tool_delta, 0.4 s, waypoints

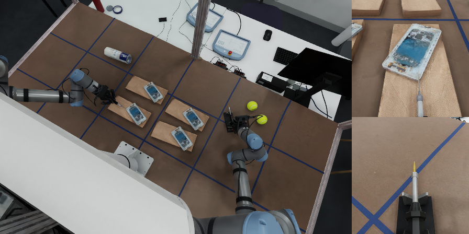R 398 1192 319, -8 80 59, 99 0 13, 20. L -433 1196 459, 56 77 -30, -47 0 -88, 7. Camera 1247, 0 96 28, 100 0 0

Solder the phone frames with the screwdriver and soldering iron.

R493501508500500500480 L497500506500500500493
